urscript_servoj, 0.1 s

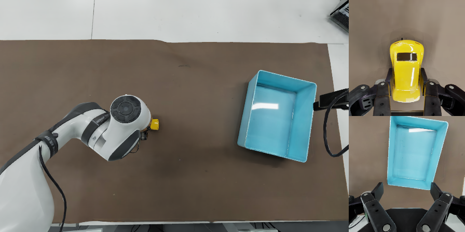R joints -3 -1 2 -95 1 94 7, 556 -394 340, 0 3 -100, -10 -99 -3, 87. L joints -11 23 -23 -110 12 132 -129, 547 114 16, 0 1 -100, 100 4 0, 41. Camera 473 6 758, 15 -2 -99, 1 -100 2
servoj([-0.0488, -0.0249, 0.0338, -1.6503, 0.0161, 1.6418, 0.1203]) # right
rq_move(2) # right
servoj([-0.1890, 0.4085, -0.4078, -1.9273, 0.2165, 2.3106, -2.2569]) # left
rq_move(135) # left

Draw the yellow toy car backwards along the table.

rq_move(0) # right
servoj([-0.1172, 0.3598, -0.4022, -2.0175, 0.1881, 2.3580, -2.1691]) # left
rq_move(253) # left
